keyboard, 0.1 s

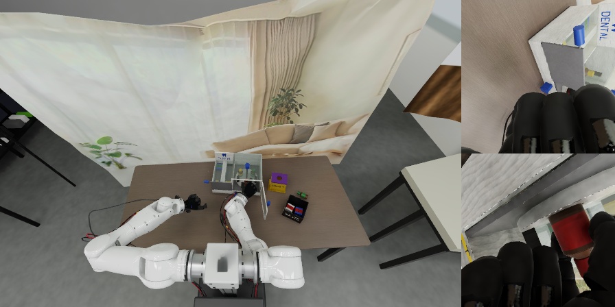R 76 1221 708, -27 37 89, -96 1 -29, 30, tips -25 -130 198, -4 -164 185, -18 -126 102, 0 -129 94, 5 -127 81. L -253 1156 531, -15 91 40, 94 1 34, 79, tips -60 108 194, -43 209 195, -16 121 101, -5 122 92, 9 124 83. Camera 1317, -2 78 62, 100 3 0

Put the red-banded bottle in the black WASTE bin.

R> r5 s1 x30 L> z2
